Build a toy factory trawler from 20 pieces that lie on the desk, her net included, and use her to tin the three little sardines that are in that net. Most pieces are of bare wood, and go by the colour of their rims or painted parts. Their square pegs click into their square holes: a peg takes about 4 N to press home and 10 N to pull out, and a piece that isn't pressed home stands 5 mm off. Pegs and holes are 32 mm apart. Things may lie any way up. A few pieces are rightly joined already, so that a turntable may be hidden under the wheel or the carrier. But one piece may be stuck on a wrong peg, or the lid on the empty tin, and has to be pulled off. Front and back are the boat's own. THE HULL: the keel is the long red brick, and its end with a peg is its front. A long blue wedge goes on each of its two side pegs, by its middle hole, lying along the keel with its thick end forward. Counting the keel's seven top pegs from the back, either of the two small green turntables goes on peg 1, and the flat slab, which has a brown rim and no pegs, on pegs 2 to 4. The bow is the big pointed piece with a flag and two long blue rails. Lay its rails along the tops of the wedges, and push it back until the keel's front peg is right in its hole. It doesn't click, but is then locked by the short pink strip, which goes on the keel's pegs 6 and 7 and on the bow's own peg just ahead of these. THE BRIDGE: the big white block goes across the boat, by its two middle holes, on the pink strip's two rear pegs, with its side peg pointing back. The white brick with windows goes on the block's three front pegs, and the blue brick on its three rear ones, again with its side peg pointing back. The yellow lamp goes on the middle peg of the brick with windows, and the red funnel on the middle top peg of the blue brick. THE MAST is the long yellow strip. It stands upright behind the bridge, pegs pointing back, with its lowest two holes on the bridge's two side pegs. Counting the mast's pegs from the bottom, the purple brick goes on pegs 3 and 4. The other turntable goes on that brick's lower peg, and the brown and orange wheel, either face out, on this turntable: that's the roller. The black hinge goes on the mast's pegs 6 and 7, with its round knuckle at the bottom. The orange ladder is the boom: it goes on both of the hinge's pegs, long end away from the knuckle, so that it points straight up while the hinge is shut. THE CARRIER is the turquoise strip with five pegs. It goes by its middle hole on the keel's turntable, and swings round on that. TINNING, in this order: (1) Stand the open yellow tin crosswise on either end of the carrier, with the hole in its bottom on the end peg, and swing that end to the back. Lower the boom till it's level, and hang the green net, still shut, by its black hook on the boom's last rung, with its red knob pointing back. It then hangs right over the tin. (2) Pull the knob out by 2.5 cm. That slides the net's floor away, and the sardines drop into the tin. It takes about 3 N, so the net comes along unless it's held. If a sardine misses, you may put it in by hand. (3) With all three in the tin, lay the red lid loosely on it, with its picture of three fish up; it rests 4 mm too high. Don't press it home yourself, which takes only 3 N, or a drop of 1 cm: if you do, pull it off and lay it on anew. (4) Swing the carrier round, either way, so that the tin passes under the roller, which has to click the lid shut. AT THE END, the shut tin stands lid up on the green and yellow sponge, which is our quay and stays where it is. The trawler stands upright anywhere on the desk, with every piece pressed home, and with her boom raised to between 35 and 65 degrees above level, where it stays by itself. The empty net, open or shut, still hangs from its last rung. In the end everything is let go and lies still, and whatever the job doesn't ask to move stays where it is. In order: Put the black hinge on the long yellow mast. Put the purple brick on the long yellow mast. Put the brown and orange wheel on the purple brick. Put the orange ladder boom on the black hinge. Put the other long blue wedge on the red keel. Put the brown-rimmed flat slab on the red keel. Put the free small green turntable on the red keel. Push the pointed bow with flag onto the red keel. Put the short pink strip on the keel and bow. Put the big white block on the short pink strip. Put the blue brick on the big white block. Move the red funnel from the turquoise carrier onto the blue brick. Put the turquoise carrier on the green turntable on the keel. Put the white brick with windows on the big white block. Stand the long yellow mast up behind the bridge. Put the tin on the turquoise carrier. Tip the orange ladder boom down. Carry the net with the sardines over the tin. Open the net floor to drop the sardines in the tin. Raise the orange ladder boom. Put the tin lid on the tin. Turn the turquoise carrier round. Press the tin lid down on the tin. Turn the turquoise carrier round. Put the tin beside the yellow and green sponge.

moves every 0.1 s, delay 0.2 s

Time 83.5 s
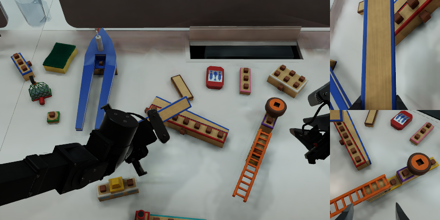C556 R566632331453567557579504561041 L483656344525563573541562433031

R475501500493490500500 L509490500508512505490
R469499501491487500500 L508490498509514506490
R474499501493489499500 L507491498507511504490
R474500499492489499500 L508490499508512504490
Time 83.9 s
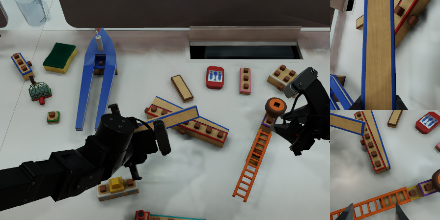C556 R553631334443572540566511574040 L485654342533559574521572433031

R468499500491487500500 L509490498509514505490
R473500499493489500500 L508491499507512504490
R473501498492489500500 L508490499508512505490
R468499500491487500500 L508490498509513506490
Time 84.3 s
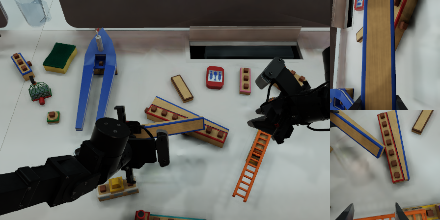C556 R542631335438575525554518582040 L487653340540557572505577437031

R472501498493489500500 L507490498507511504490
R472502496492489501500 L508490498507512504490
R467500498492487501500 L508491498508513505490
R469501498492488501500 L507492498508512504490
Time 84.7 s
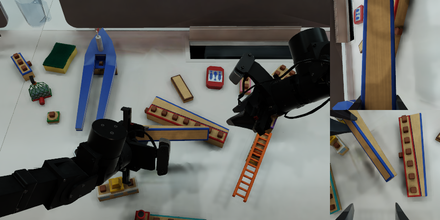C556 R532631337436576510543524587040 L489652338545555570491581443031

R470503495492489500500 L507491498508512505490
R470504496492489500500 L508490498508513505490
R471505495492489500500 L508490498507512504490
R477506493493492501500 L507491498507511504490
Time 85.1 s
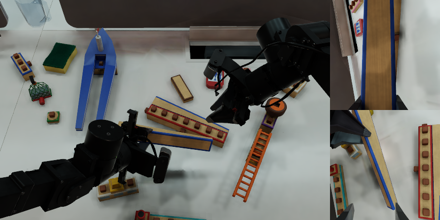C556 R521632338435576496530531590040 L491652337550554568478584450031

R482505492495494501500 L506492499506510503490
R484504493496495501500 L505493499506509503490
R486503494496495500500 L505493499505507502490
R491502495496497500500 L505493500504505501490
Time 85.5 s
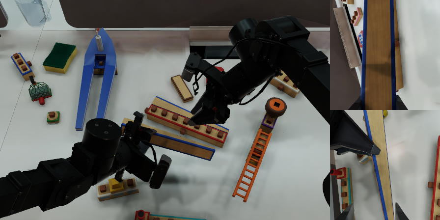C556 R512634338435575485521537591040 L492651336555553564466585459031

R494503494497498500500 L505492499504506501490
R495504494 L505491499504507501490
R494505494 L505491499504508501490
R495504495 L504493499503507501490
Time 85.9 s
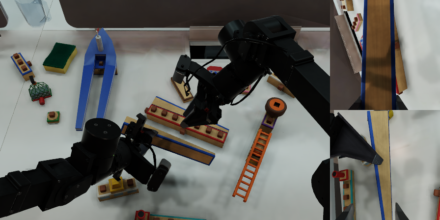C556 R509636337436574481518539591040 L493650335558552563460585465031

R499501498499501500500 L504492500503506501490
R502499500500502499500 L504491500503506501490
R502498499 L504492501503503500490
R502498498 L504494501
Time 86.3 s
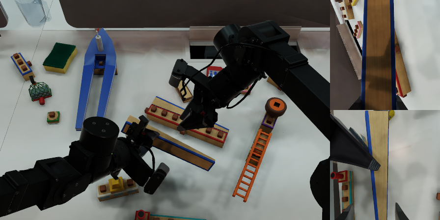C556 R508638337435574481518539590040 L494650334561553559455584471031

R502498497 L503494502
R502498497 L502494503
R502498497 L502494503
R502498497 L502494503
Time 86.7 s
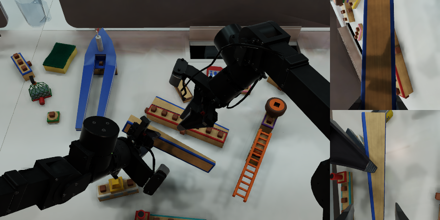C556 R508638337435574481518539590040 L494650333561553559454584472031

R502498497 L502494503
R502498497 L502494503
R502498497 L502495503
R502499498 L501496502
R501500498 L501498501
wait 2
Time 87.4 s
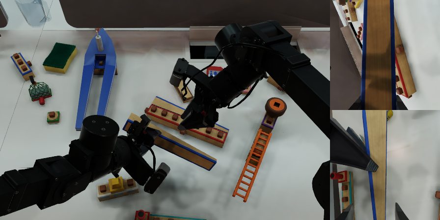C556 R508637337436574482519538590040 L495649334562551560455585473031

R497505499499500501500
R493509499
R487514498498500503500
R484515498498500503500
R486513498498501503500
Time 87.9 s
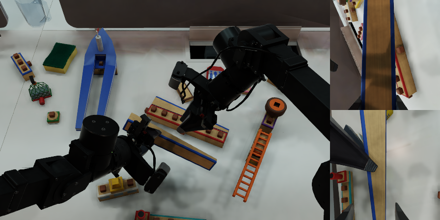C556 R507640336436574481519540590040 L495648334562551560455585473031

R487511499499501503500
R489509499
R490506499
R491505498
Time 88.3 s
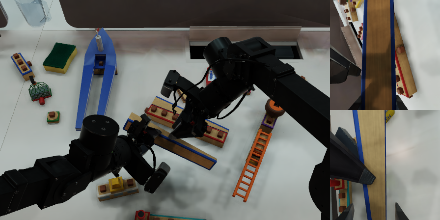C556 R503645335434573480519541589040 L495648334562551560455585473031

R493503499
R493503499
R493504499
R494503499
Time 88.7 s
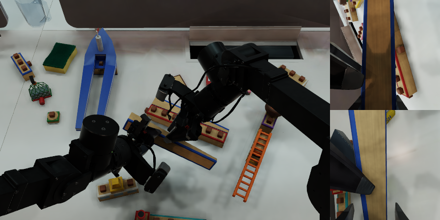C556 R500647335434573480519541589040 L495648334562551560455585473031

R498500500
R500499501
hold
hold
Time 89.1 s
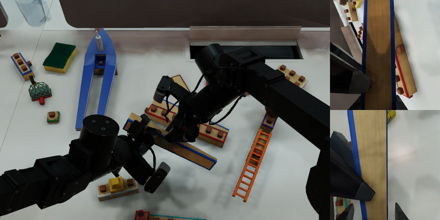C556 R500648334434572480519541589040 L495648334562551560455585473031

hold
hold
R500499500500499501460
R500500500500499501460
R500501500500500500474
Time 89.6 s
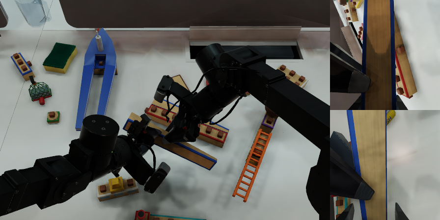C556 R500648334433572480519542589026 L495648334562551560455585473031

R499500500500500500476
R499501500500500500476
R499501500500500500476
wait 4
L500500500500500500517
L500500500500500500517
L500500500499500500515
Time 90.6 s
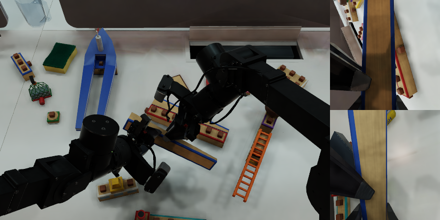C556 R500648334433572480519541589024 L495648334562551560455585473031

L499502499
L499503499
L498504498
L498504498
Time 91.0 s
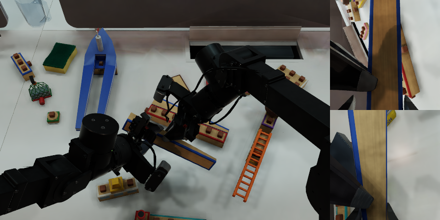C556 R499648334433572480518541589024 L495647335562550560456586474047

L499504498
L499504498
L499504498
L499504498
L499504498
L499503498
L499502499
hold
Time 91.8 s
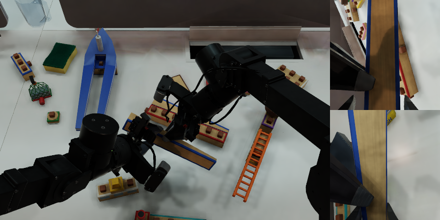C556 R499648334433572480518541589024 L495648334562551559455585473047

hold
L495497495
L491494490
L483488483
L477486478499499500500
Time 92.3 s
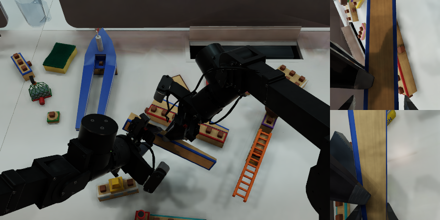C556 R499648334433572480519541589024 L494647333562551559455585473047

L482490483
L478494488495494496500
L470496491490490492500
L466494493488487489500
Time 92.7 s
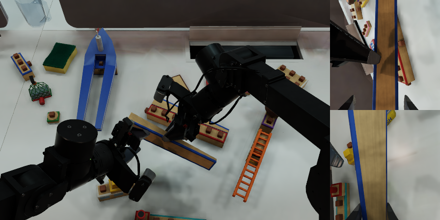C556 R499648334433572480519541589024 L487641327562550560457586472047

L469496495487487488500
R501502501501500498490 L471499496487487488500
R501504502502501496490 L472500497487486488500
R500509504504502492490 L473500497487486488500
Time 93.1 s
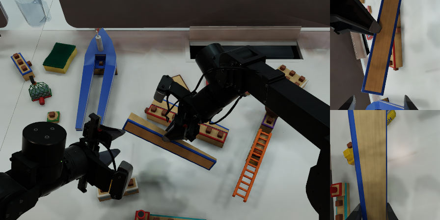C556 R500648335434573481519541589024 L474638326558550564478586454047

R499512506507503489490 L473501498487487488500
R499516508509504486490 L473501499487487487500
R500517510510505484490 L474502499487487487500
R501517513511505483490 L475501499487487487500
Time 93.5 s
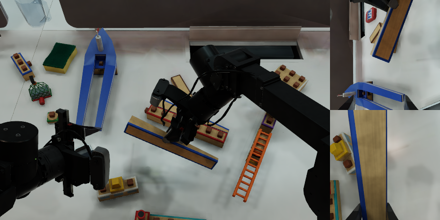C556 R500652336442580486525534591024 L464636326554551567498581441047

R501519514512505482490 L475501499487487488500
R503522517511506483490 L476500500488487488500
R504521520511505484490 L476498500488487487500
R508520527510504488490 L476499501488487487500
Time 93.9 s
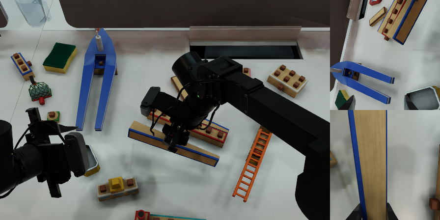C556 R500661339464593500537514592024 L453636327550553569524568430047

R510518532509503491490 L477499501488487487500
R508513528507502495490 L478499501488487487500
R507508521504501498490 L477499501488487487500
R502501509 L477500501488487487500
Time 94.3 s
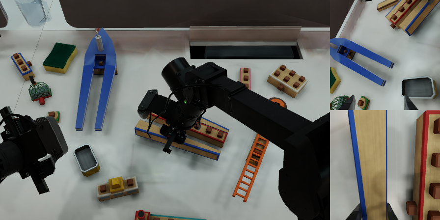C556 R504669348476597509542502591024 L443635328545556570547552428047

R499498502501499501490 L477500501488487487500
R497497499 L478500501488488487500
R497497500 L478499502489488487500
R497496501 L480500501489488487500
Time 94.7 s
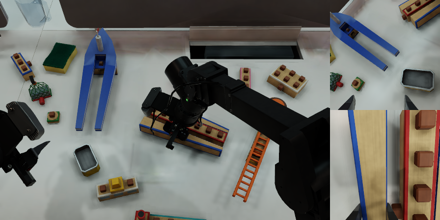C556 R505670350476597509542502591024 L433634329542559569566533432047

R498496501 L482500501490489489500
R498496501 L487500500492492491500
R498496501 L490500499493494492500
R498496501 L492500499494495492500
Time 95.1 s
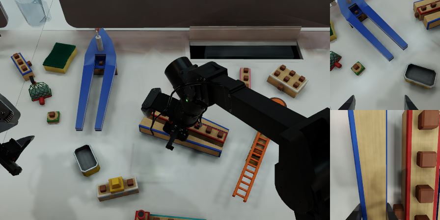C556 R505670349476597509542502591024 L425634331539562568579516441047

R498496501 L493500499495495493500
R498496501 L494500499495495494500
R498496501 L496499500497497495500
R498496502 L496500500497497496500
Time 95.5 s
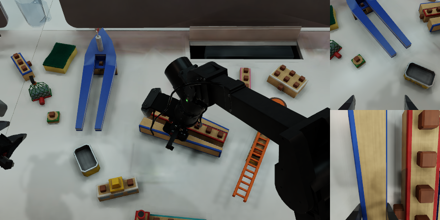C556 R505670349476597509542502591024 L422634331539563567584506445047

R498496502 L495500500496497496500
R499496502 L496500499497498496500
R499496502 L498500499499500499500
R499496502
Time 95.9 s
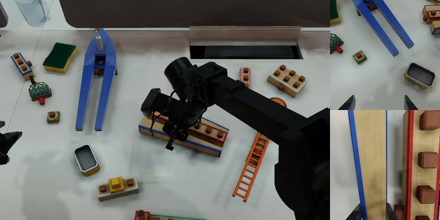C556 R505670349476597509542502591024 L420634331539564567586500450047

R499496502
R499496502
R499497501
R499498501
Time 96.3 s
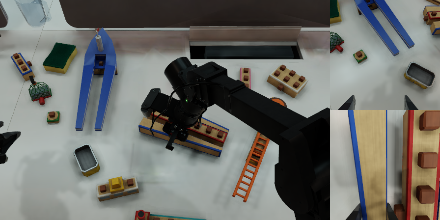C556 R504670349476597509541501591024 L420634331539564566587500450047

hold
hold
hold
R500502501
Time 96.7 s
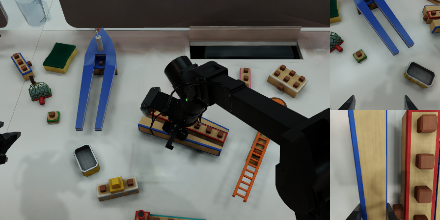C556 R504669350476596510541501591024 L420634331539564566586500449047

R501504502501500499490
R501507502
R502510502502500498490
R502509501
R502506502
R502503502
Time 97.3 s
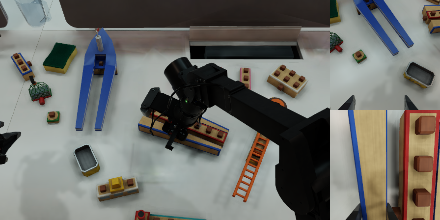C556 R504671350476596512541499591024 L420634331539564566586500449047

R502503501
R502502501
R502503500
R502503500
R503504500
R503504500
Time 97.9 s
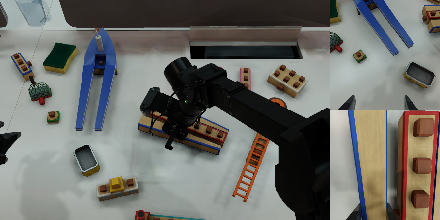C556 R504671351476596513541498591024 L420634331539564566586500449047

R503504500
R502504500
R503504500
R502503499
R502503499
R502504499
R502504499
R502503499
R502503499
R502503499
R502504499
R502503499
R502503499
R502503499
R502503499
R502503499
R502503499
R502503499
R502503499
R501503500
R500502500
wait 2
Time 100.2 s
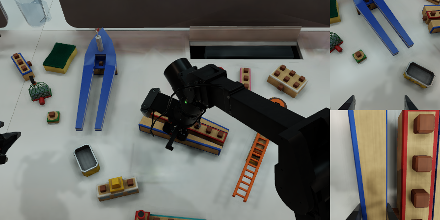C556 R505671351477596513541498591024 L420634331539564566586500449047

hold
R500501500499500501490
R500503500
R500503500
R499502500
R499502501
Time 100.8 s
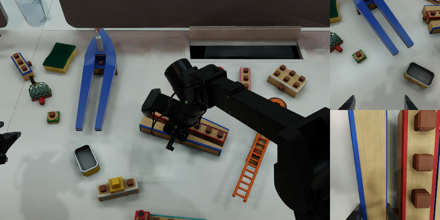C556 R505672351477597512541499591024 L420634331539564566586500449047

R499502501
R500502502
R500501502
R501501503
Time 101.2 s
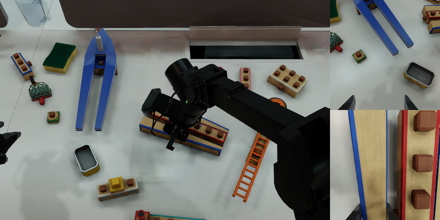C556 R505672351476596512541499591024 L420634331539564566586500449047

R501501503
R502501503
R502501503
R502501503
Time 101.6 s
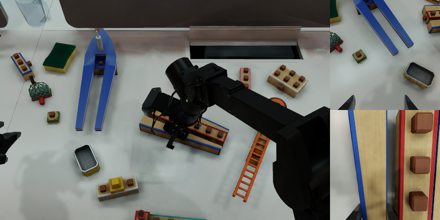C556 R505672352476596511541500591024 L420634331539564566586500449047

R502501503
R501500502
hold
hold
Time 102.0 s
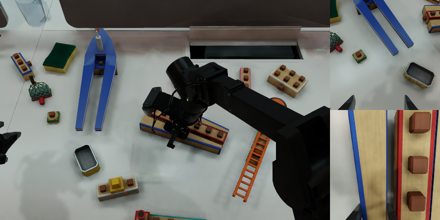C556 R505672352476596511541500591024 L420634331539564566586500449047

hold
hold
hold
R501500500500500500514
R501500500500500500509
R500500500500500500507
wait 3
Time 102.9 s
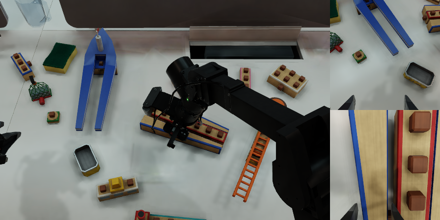C556 R505672352476596511541500591032 L420634331539564566586500449047

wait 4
R500494500
R500488500
R507479500499500499540
R514473499498500498540
R526476499498500497540
R531483499498499496523
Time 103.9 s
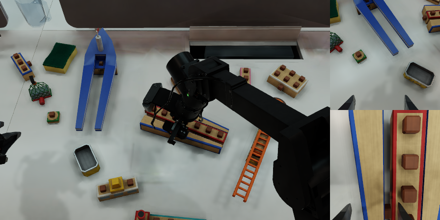C556 R507667353478597511541499591064 L420634331539564566586500449047

R526490498497499496511
R522496497497499497500
R516498496498498498500
R515500497498499498500
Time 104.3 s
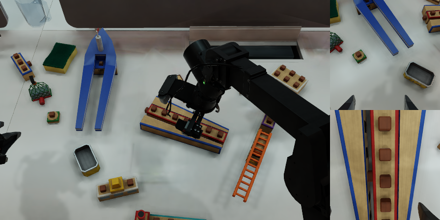C556 R517663354482598509542499591087 L420634331539564566586500449047

R513500497498499498500
R509499496
R506502497
R503504497499499499500
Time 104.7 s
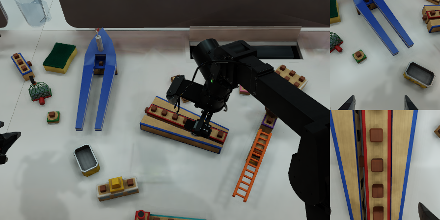C556 R522663354485599507541500591087 L420634331539564566586500449047

R501505498
R497503499500500501500
R494501500
R494500499
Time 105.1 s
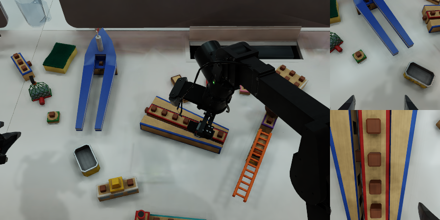C556 R523665354486599507541499591087 L420634331539564566586500449047

R495500498
R497501497
R498501497
R498501497
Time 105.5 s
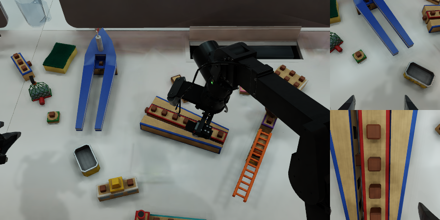C556 R522665354486599508541499591087 L420634331539564566586500449047

R498501497
R498501497
R498501498
R499500498
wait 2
R499506499
R498512500
R496517501500501501500
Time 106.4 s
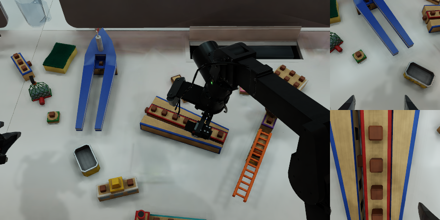C556 R522665354485599507541500591087 L420634331539564566586500449047

R496518502
R496513502
R495510503
R494508503
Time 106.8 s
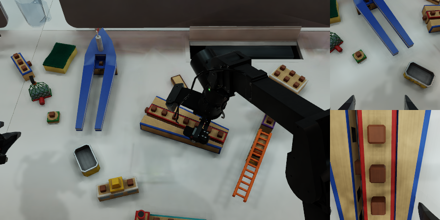C556 R521671354485599506541500591087 L420634331539564566586500449047

R494508502
R495507502
R497504503
R497503503
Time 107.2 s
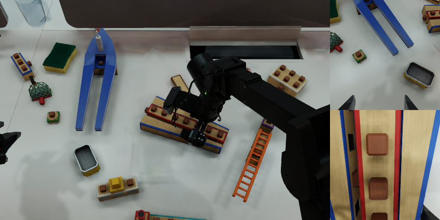C556 R519674354485599506541501591087 L420634331539564566586500449047

R496504503
R497501503
R499498502
R501497502501500500460
